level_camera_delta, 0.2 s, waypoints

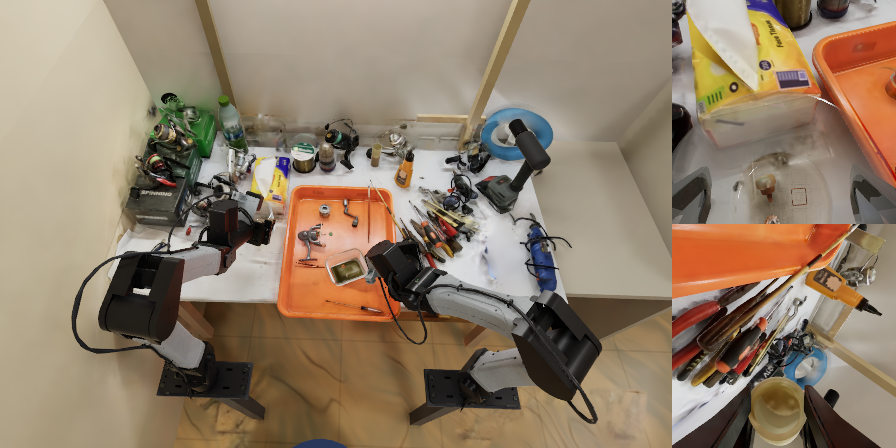R 186 836 455, 26 51 82, -31 -76 57, 30. L -211 880 567, 28 56 78, 94 0 -33, 81. Camera 960, 0 85 53, 100 0 0

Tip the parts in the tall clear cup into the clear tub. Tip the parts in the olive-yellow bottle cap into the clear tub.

R570505514516530550495 L521443482500496499496
